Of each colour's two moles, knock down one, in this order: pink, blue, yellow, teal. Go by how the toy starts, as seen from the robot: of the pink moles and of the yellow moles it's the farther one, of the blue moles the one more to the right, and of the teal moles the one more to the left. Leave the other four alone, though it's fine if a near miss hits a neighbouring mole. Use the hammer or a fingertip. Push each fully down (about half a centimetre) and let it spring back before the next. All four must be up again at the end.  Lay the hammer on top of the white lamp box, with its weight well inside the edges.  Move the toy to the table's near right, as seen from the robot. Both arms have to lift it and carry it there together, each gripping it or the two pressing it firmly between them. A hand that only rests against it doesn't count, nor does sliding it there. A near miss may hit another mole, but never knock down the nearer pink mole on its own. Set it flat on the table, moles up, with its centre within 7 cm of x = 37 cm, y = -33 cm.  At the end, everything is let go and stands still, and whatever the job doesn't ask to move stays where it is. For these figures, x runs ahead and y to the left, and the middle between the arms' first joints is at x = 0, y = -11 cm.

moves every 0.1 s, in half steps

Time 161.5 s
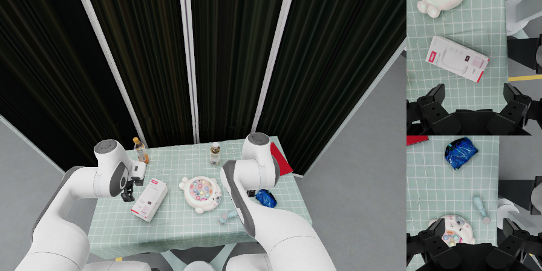C550 R542710346502600499505498400085e545626229 L418709343498600501500501400085e421626224

R496514498500496500500 L512508507500498500460
R494530496500492500500 L525516512500498500460
R485574487500480500500 L560540530500494500460
R473616480502468502500 L595564547500488498460
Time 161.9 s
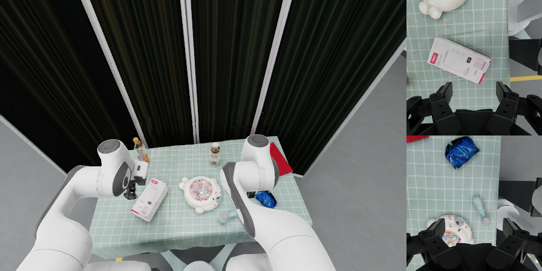C550 R542714346502600499509499400085e546625230 L421711345497600502500502400059e421625226

R466648473502460502500 L620584559498486498460
R462662469500456502500 L630596561496484498460
R462662469500454502500 L630598563496484496460
R462660469500454502500 L628594565496484496463
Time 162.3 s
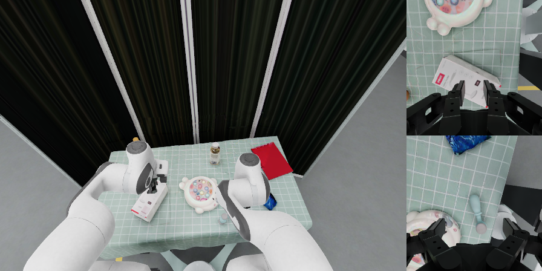C550 R537736342501600500530500404085e547623235 L438723353497600502506503400024e423620240

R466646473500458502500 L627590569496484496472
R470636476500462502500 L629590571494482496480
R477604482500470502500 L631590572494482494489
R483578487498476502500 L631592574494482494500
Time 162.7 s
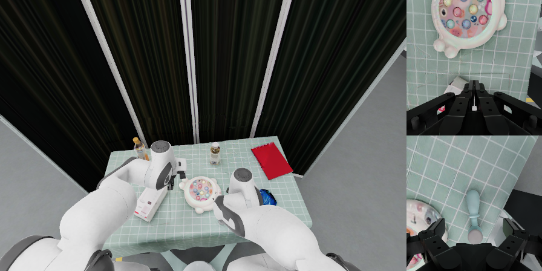C550 R533754339501600501545500411085e547619247 L456735362498600502513502401001e426618260

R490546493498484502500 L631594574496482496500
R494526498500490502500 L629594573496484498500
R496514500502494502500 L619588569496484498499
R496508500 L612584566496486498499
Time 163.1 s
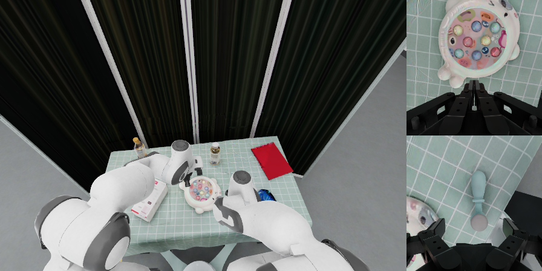C550 R533757338500600500549500413085e547618252 L474746370499600501520501402001e429621280

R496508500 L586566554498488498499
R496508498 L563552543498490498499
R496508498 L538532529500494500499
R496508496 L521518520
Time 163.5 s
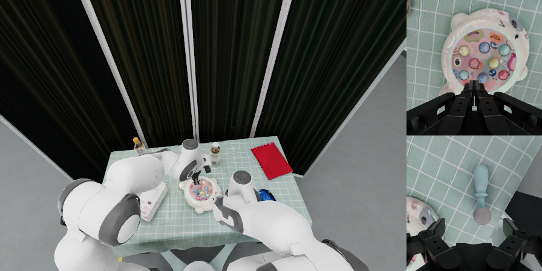C550 R533757339500600500549500413085e547618252 L483753376500600499523499403001e431625292

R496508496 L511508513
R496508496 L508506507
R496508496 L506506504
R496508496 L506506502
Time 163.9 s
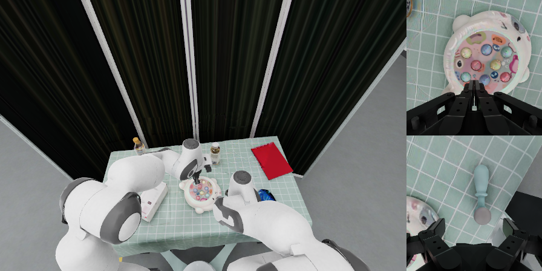C550 R532757339500600500549500413085e547618252 L483753376500600499524499403001e431625293

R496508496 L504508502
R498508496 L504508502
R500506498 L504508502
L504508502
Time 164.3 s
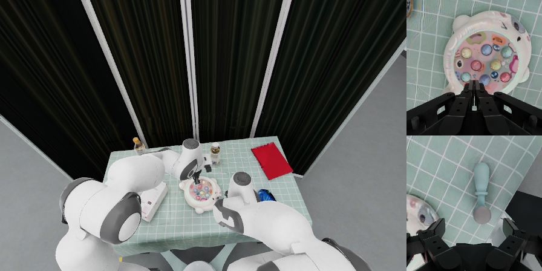C550 R532758338499600501550501413085e548618253 L483753376500600499524499403001e432625293

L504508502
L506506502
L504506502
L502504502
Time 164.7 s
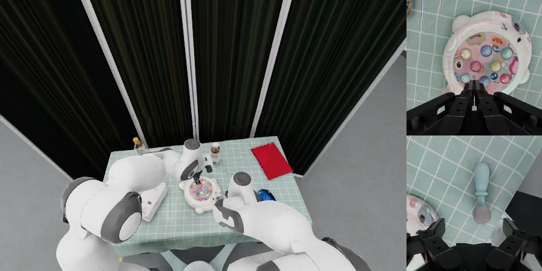C550 R532759338499600501550501413085e548618253 L484754376500600500524500403001e432626294

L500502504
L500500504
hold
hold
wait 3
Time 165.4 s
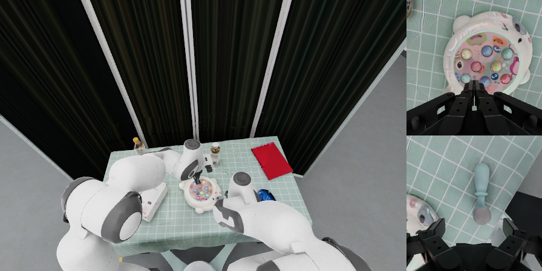C550 R532759338499600501550501414085e548618253 L484754377500600500524500403001e432626294

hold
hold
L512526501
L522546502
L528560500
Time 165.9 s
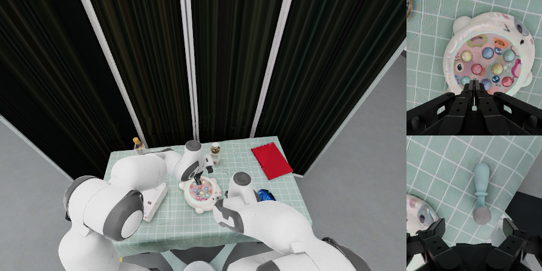C550 R532759338499600501550501414085e548618253 L485756377499600501524501403001e432626295

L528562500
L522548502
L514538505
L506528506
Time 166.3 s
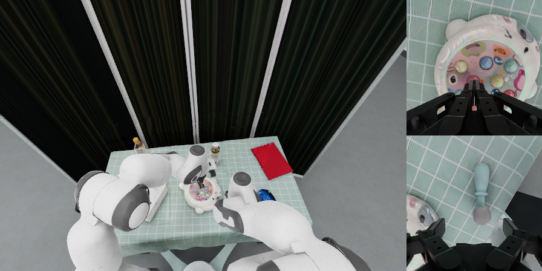C550 R532759338499600501550501414085e548618253 L488765376499600500524500403001e435630301

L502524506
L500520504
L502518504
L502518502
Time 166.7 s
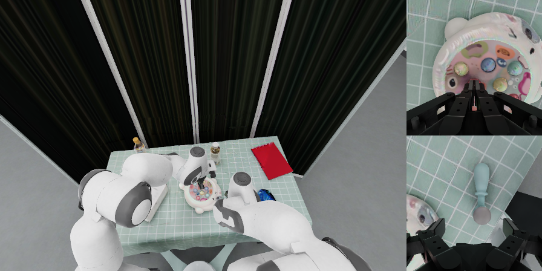C550 R532759338499600501550501414085e548618253 L488769377499600500524500403001e435632304

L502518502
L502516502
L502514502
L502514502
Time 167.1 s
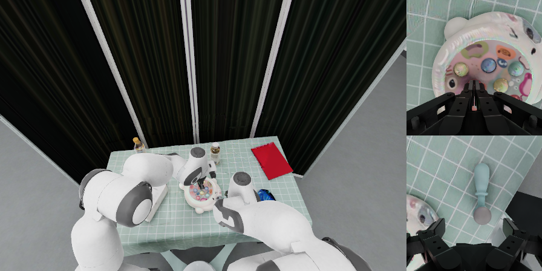C550 R532759338499600501550501413085e548618253 L489769377499600500524500403001e435632304

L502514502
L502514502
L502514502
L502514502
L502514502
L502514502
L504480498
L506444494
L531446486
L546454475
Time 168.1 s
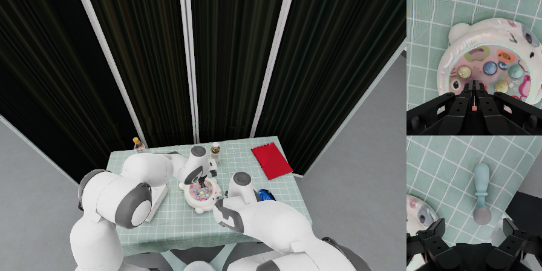C550 R532759338499600501550501413085e548618253 L491766378500600502524502403001e436631303

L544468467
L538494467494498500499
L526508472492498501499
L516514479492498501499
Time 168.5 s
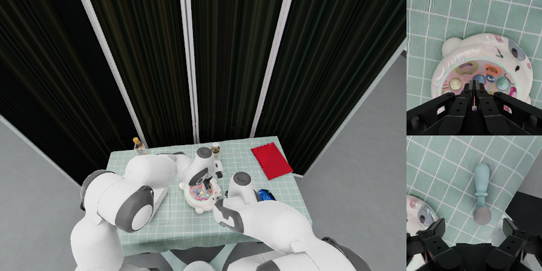C550 R532759338499600501550501413085e548618253 L497764375500600503524502403001e437631302

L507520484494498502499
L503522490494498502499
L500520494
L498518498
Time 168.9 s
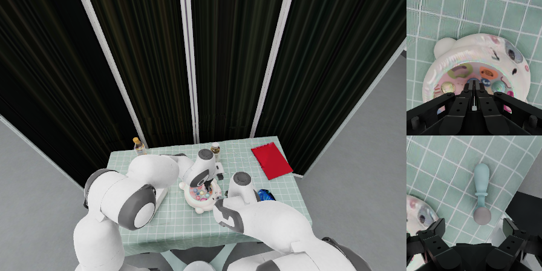C550 R532759338499600501550501413085e548618253 L498768373500600500524500403001e438632304

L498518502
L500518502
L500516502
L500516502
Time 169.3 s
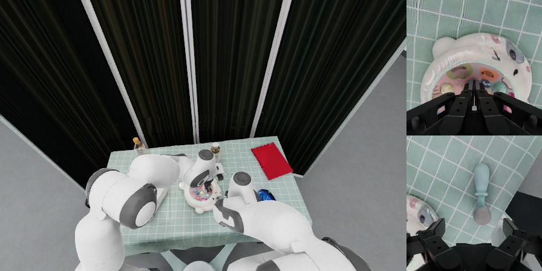C550 R532759338499600501550501413085e548618253 L498769373499600500524500403001e439633304

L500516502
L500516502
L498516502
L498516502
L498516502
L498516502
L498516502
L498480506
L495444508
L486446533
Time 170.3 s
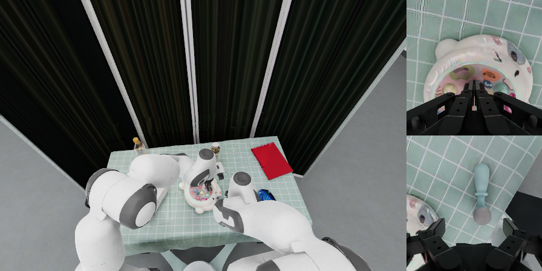C550 R532759338499600501550501413085e548618253 L498768374500600501524501403001e439633304

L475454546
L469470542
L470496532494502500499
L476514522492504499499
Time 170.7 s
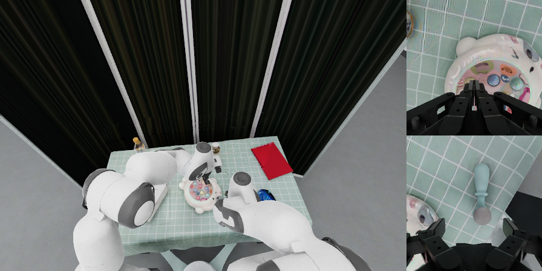C550 R532759338499600501550501413085e548618253 L495763382499600503527503404001e437633304

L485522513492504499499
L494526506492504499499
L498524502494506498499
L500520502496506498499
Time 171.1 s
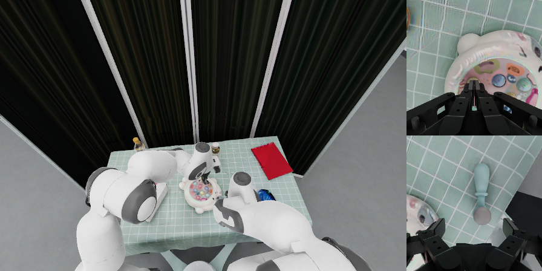C550 R532759338499600501550501413085e548618253 L494767383499600501527501404001e438635307

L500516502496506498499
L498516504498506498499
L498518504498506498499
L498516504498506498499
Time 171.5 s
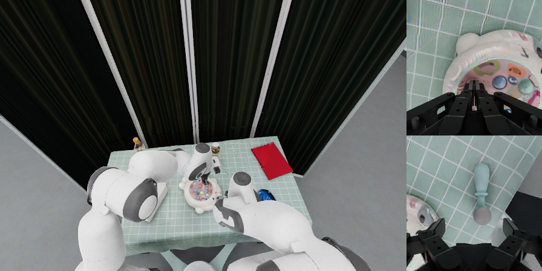C550 R532759338499600501550501413085e548618253 L494769383499600500527500404001e438635308

L498516504498506498499
L498516504498506498499
L498516504498506498499
L498516504498506498499
L498516504498506498499
L498516504498506498499
L498516504498506498499
L498516504498506498499
R527500508 L494486502498506498499
R557502514498502500500 L490458501498506498499
R567504517 L488444499498506498499
R571516519498502500500 L457448489
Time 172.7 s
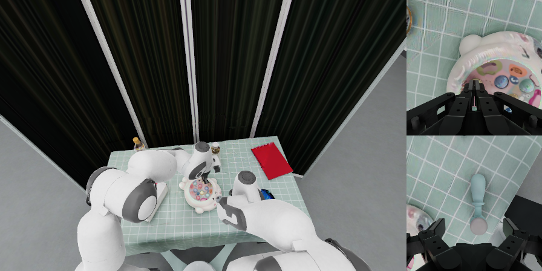C550 R537758339500600501549501413085e547618253 L494767384500600501527501404001e438635308

R567526519 L428462475496504500499
R553530518 L420476466494504500499
R533552514 L425496460494504500499
R517566511 L441506462496504498499
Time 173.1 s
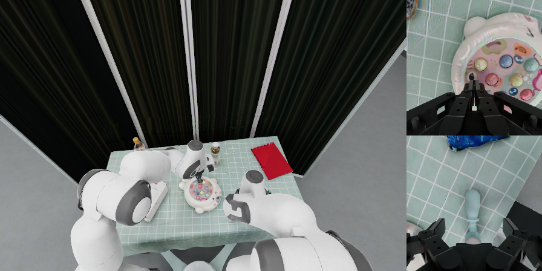C550 R546762341500600500548500412085e547618261 L485765384498600501527501404001e434632305

R507574509 L456510465496504498499
R506558506 L472504472498504496499
R504552506 L481504479498506496499
R503544510 L487504483498506496499
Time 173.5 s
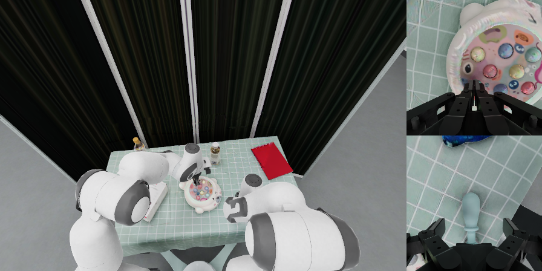C550 R547771341501600499548499412085e546618273 L482768381498600500527501404001e434632304

R501540510 L489506485498504496499
R501536510 L489510487
R501532508 L491512487
R499528510 L491514487
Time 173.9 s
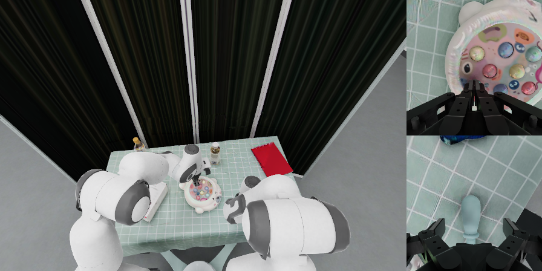C550 R547775341501600499549498413085e546619280 L481768381499600501527501404001e433632305

R499526510 L491514487
R497526508 L491514487
R497524508 L491516487
R497518508 L491516487
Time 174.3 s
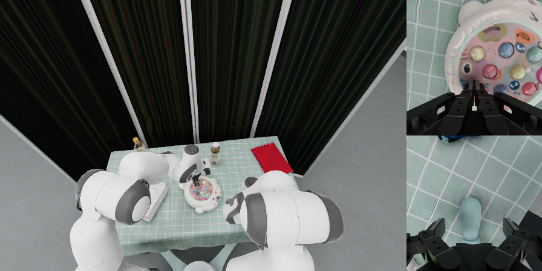C550 R547778341501600499549498413085e546620285 L481769381499600501527501404001e434632305

R497512508 L491516487
R495506508 L491516487
R495504508 L491516487
R495504508 L491516487
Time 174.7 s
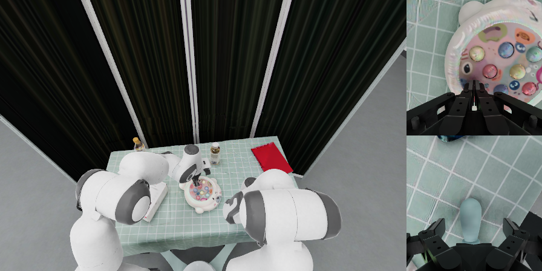C550 R547779341501600498549498413085e545620287 L481769381499600501527501404001e434632305

R495504508 L491516487
R495504508 L491516487
R495502508 L491516487
R495502508 L491516487
R498502506 L491516487
R500502504 L491516487
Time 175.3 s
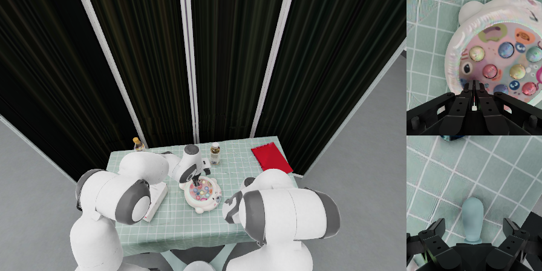C550 R547779342500600499549499413085e545620287 L481769381499600501527501404001e434632305

R502502504 L491516487
L491516487
L491516487
L491516487
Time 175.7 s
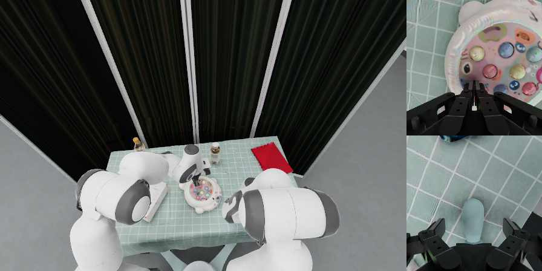C550 R547779342500600500549500413085e545620287 L481769381499600501527501404001e434632305

L491516487
R498500500502502500460 L491490487
R498500500500502500460 L491462487
R498500498500502500460 L477420490
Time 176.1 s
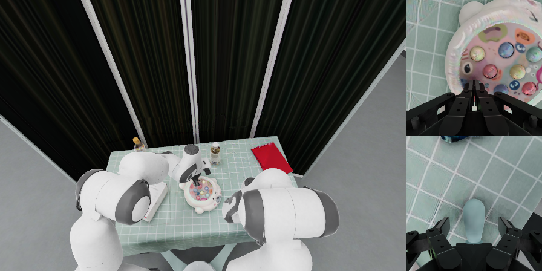C550 R547779342500600500549500413067e545621288 L481768382499600501527501404001e433631304

R500500498500502500460 L463380491
R500500498500502500460 L414378496496504500499
R500500498500502500460 L374390497496506500499
R498500498500502500460 L340416497496506500499
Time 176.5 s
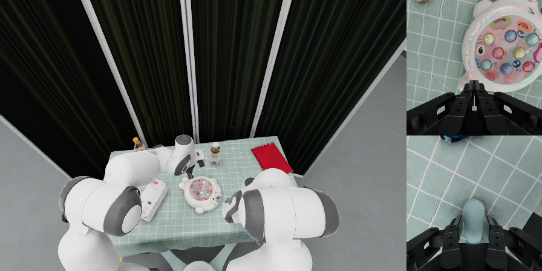C550 R547779342500600500549500413031e545621288 L471753386499600502527502404001e429626295

R498500498500500500466 L322438493494508498499
R498482498500500500472 L322446489492522493499
R498466498500500500472 L328444488493538487499
R484416501500500500472 L336438488493550485499
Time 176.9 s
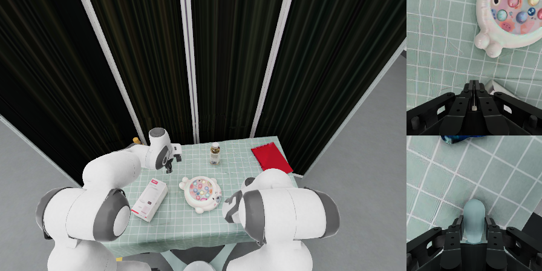C550 R547778342500600500549500413028e545620284 L443745390501600501517501401001e423623289

R472368502 L342434491493556483499
R443338506 L346430493493558481499
R421324506 L352428499493558479499
R395350507504496498490 L355428506496558478499
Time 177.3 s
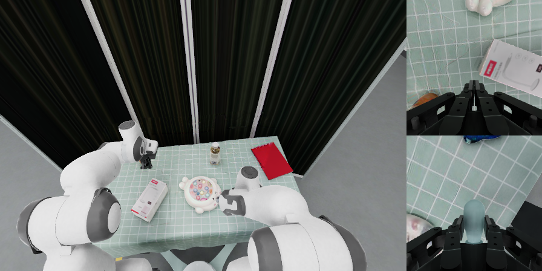C550 R538759346499600499550500413028e547617264 L416737391507600498491499400001e418621286

R379382503504490498490 L357430510496560478499
R359430506500486498490 L371436511496556478499
R347466511498482496490 L385444516496552478499
R340488517496480496490 L423462515495542480499
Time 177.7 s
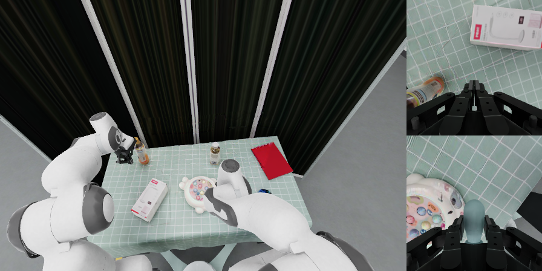C550 R516747348498600503558504419028e547618255 L393727393512599495467499406001e413622287

R336500522494478496490 L451474515495532482499
R336504528494478496490 L485486509495522486499
R335506534494478496490 L506492504497516488499
R333506538494478496490 L516494501497510488499
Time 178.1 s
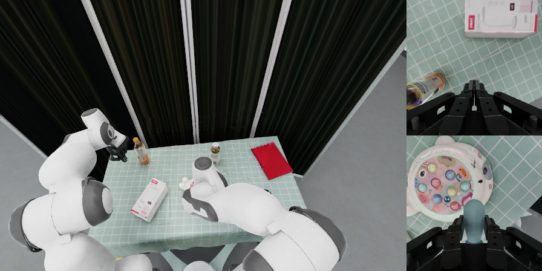C550 R494747351498600503568503427028e542617265 L387726395513599493460498408001e411624291

R331508540494478496490 L516492495497508488499
R333506540494478496490 L517490493499508490499
R335506542494476494490 L517490493499508490499
R336504544497476492490 L517490493499508490499
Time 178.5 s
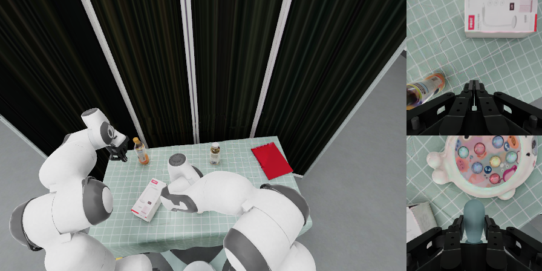C550 R467747354496600501578504437028e532620279 L387726395513599492459498409001e411624291

R336504548499476492490 L517490493499508490499
R336502550499476492490 L517490493499508490499
R336502552501476492490 L517490493499506490499
R346508553501478490490 L517490493499506490499
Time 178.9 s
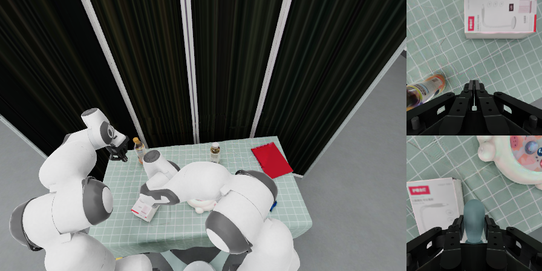C550 R441748358496600500586503450028e521626292 L388726395514599492458498409001e411624291

R354514554501478490490 L514492495499506490499
R401534545501486492490 L512492495499504492499
R443552540503494492490 L512494495499504492499
R483552535503500492490 L510494495499504492499
